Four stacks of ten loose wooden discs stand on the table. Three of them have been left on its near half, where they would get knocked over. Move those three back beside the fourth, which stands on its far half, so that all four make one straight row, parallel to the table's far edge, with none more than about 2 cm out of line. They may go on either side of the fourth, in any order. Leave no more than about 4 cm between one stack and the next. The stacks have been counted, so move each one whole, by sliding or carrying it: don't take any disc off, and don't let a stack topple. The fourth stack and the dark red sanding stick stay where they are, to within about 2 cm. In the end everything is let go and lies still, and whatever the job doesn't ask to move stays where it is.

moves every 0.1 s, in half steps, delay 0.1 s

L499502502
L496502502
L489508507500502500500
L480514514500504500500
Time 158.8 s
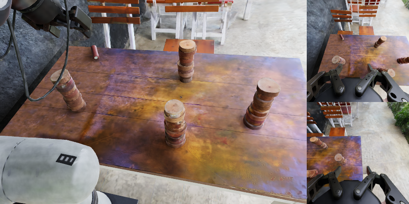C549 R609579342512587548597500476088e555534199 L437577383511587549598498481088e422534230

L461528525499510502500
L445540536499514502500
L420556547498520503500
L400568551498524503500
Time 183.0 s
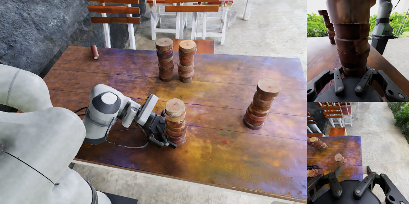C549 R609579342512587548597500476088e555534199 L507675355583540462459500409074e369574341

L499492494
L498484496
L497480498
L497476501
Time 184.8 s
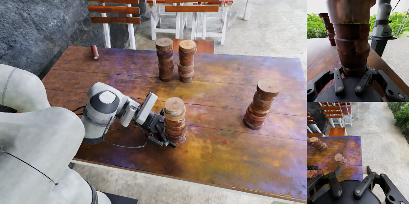C549 R609579342512587548597500476088e555534199 L506672354583541462459500409074e368572339

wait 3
L502504504
L501508506
L499508509
L498508515
L490508527500498500490
L486506538
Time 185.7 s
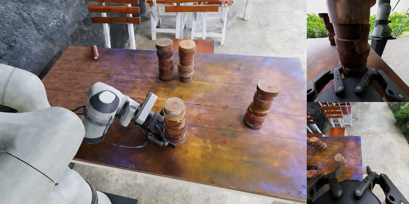C549 R609579342512587548597500476088e555534199 L506672355583541462458500409074e368572339

L476504554500494500490
L472502565499494497490
L463498579499490497490
L457496589499490497490
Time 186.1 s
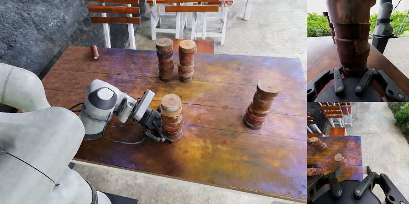C549 R609579342512587548597500476088e555534199 L503673361583542463460500408074e368572339

L453494596499488497490
L452494597499488497490
L451494599498486496490
L453494600498484496490e484524483
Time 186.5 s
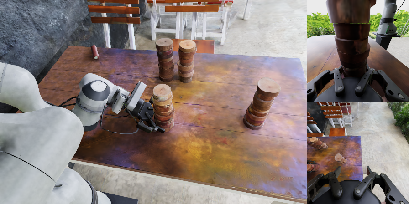C549 R609579342512587548597500476088e555534199 L496673373585542468464500407074e366571337

L453494600499484494490e484530483
L454494601499482494490
L458494603498482492490
L461494605498480492490
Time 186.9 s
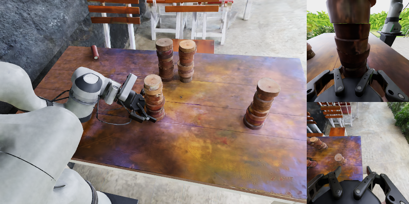C549 R609579342512587548597500476088e555534199 L487673387585544473470500405074e365571335

L465494607497478489490
L465494610497478489490
L465494610498476487490
L466494613500476488490e487560494
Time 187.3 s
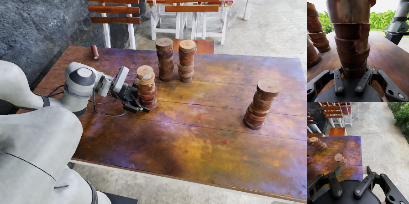C549 R609579342512587548597500476088e555534199 L480673400587545480478499402074e365573335

L468494614500474488490
L470494613500472488490
L474496615500470488490
L476498619500468488490
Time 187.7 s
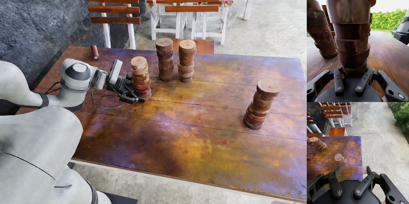C549 R609579342512587548597500476088e555534199 L474673414589545490489500401074e365576335

L486500623499464490490
L494502625501462491490
L509504623501462491490
L521504619501462491490
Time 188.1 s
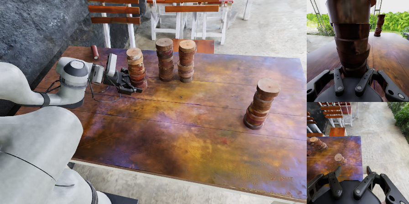C549 R609579342512587548597500476088e555534199 L470672429590544503504500400074e365580336

L531506606500464493490
L538506594501466494490
L539506578501472494490
L536506564501476494490
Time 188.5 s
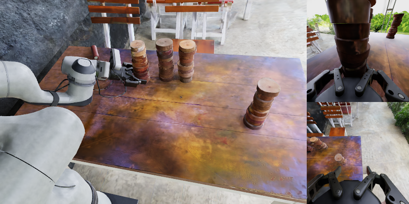C549 R609579342512587548597500476088e555534199 L474672442589543517519500402074e367584340

L525508551501480494490
L519508542501484494490
L510512534501488494490e512524515
L506516529503490495490e510522513
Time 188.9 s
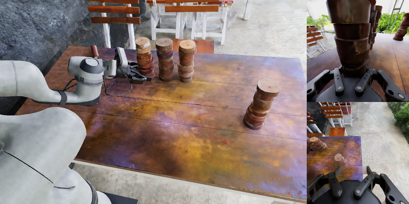C549 R609579342512587548597500476088e555534199 L478672446588543523526499403074e370586343

L502520527505492496490
L500526523506494499490
L499524521506494499490
L499524521507494500490
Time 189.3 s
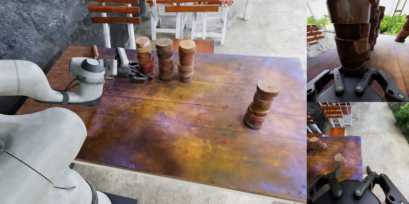C549 R609579342512587548597500476088e555534199 L479673447588542524527497404074e371586344

L499520521508496498490
L499518521508496498490
L499518521508496498490
L500516519506496499490
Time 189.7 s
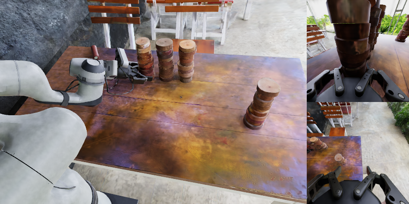C549 R609579342512587548597500476088e555534199 L479674447588542524528498404074e371587345

L501516517506496499490
L503512511
L500508507
L500508504
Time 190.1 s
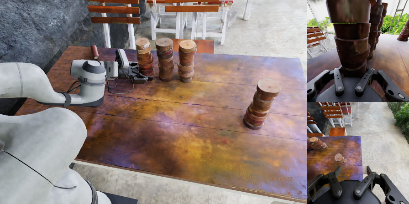C549 R609579342512587548597500476088e555534199 L479675449588540526529500404074e371589345

L498508503
L497508501
L497508501
L497508501499500502514
L497506501499500502514
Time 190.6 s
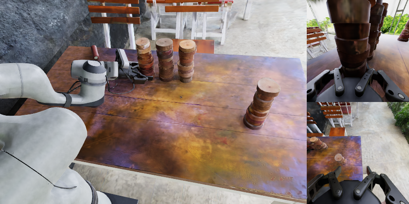C549 R609579342512587548597500476088e555534199 L479675450588540527529500404074e371589345

L496506500499500502514
L494506499499500502510
L483498490
L472492485
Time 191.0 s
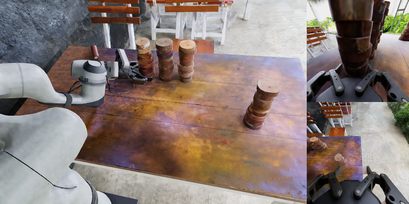C549 R609579342512587548597500476088e555534199 L479675450587540528530500405088e371590345

L444482473
L421472461
L407462433e447436425
L401452409e438422406
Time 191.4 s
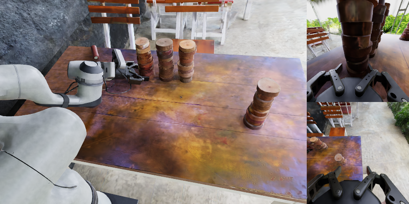C549 R609579342512587548597500476088e555534199 L473675451587540530532501405088e369589342

L423448373496506502500
L450448345496506502500
L498452323494508501500
L534458314494510501500
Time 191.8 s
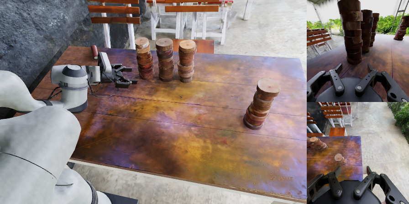C549 R609579342512587548597500476088e555534199 L461670440587539531533502405088e361584331

L574466322495514504500
L600472334495518504500
L620478351494522506500
L629482366496524507500
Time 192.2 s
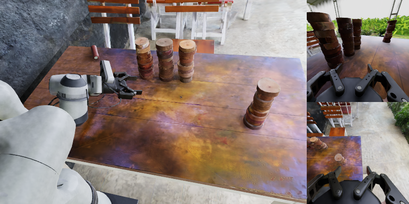C549 R609579342512587548597500476088e555534199 L471666420589537526528501404088e358580322

L636488382495526509500
L640492394496528510500
L644494403496528510500e546484585
L645496409496528507500
